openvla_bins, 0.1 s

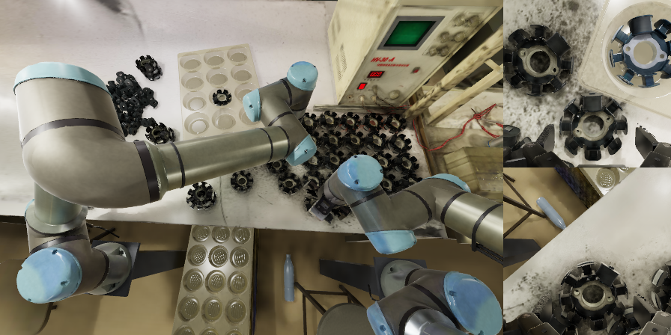R 230 125 701, 1 37 93, -73 -63 26, 87. L 131 -116 796, 1 37 93, -51 -80 32, 87. Camera 745, -1 -37 -93

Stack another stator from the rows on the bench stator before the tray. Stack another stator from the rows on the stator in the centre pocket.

128 129 130 128 128 128 255 128 129 130 128 128 128 255
